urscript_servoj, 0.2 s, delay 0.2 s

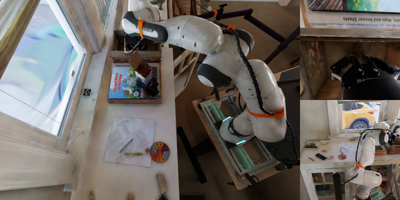R joints -39 43 -32 -69 31 103 38, 408 -611 29, 11 11 -99, 93 -35 7, 24. Camera 555 57 744, -15 -42 -89, -94 33 0
servoj([-0.6761, 0.7570, -0.5533, -1.1976, 0.5409, 1.8039, 0.6613])
rq_move(186)

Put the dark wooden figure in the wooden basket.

servoj([-0.6743, 0.7506, -0.5552, -1.2051, 0.5373, 1.8040, 0.6592])
rq_move(255)
